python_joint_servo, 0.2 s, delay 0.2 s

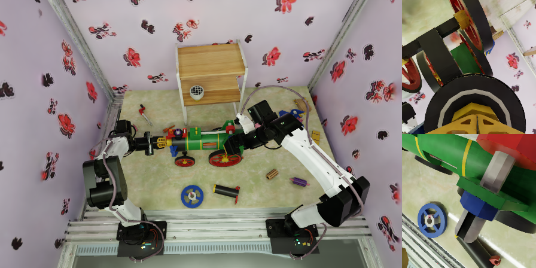R joints 30 85 85 -65 -22 9, 264 -83 231, 16 52 -84, 47 -79 -40, 93. L joints 9 96 58 -35 68 -73, 340 210 142, 28 -89 -37, 84 4 54, 0. Camera -129 44 961, 53 1 -85, -1 -100 -2
right.servo_j([0.525, 1.476, 1.481, -1.127, -0.375, 0.159])
right.gripper.move(0.093)
left.servo_j([0.156, 1.672, 1.006, -0.606, 1.182, -1.268])
left.gripper.move(0.000)

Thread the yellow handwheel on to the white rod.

left.servo_j([0.152, 1.669, 1.008, -0.623, 1.197, -1.234])
left.gripper.move(0.040)
